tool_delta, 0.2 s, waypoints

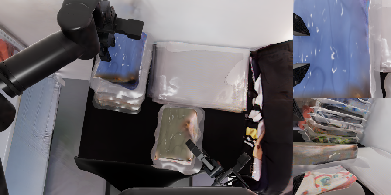R 176 939 45, -58 32 75, 42 91 -6, 88. L -136 765 360, 0 100 -1, -18 -1 -98, 50. Camera 1044, 0 97 24, 100 0 0

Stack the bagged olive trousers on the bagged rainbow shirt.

R500507493500500500515 L500500500500500500499
